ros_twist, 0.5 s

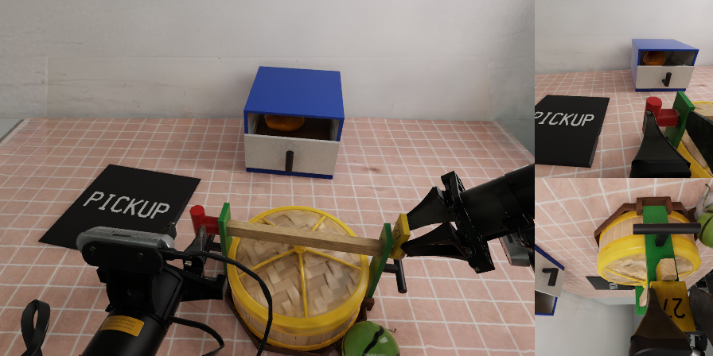R 277 -164 167, 13 69 -71, -98 18 0, 35. L 274 135 175, 97 -16 -16, -16 -99 0, 35. Camera 15 33 510, 74 -1 -67, -1 -100 1

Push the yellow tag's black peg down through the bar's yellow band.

right_twist: {linear: {x: 0.000, y: 0.000, z: -0.001}, angular: {x: 0.01, y: 0.01, z: 0.00}}
right_gripper: {position: 0.055}
left_twist: {linear: {x: 0.005, y: -0.025, z: 0.030}, angular: {x: -0.09, y: 0.09, z: -0.17}}
left_gripper: {position: 0.036}
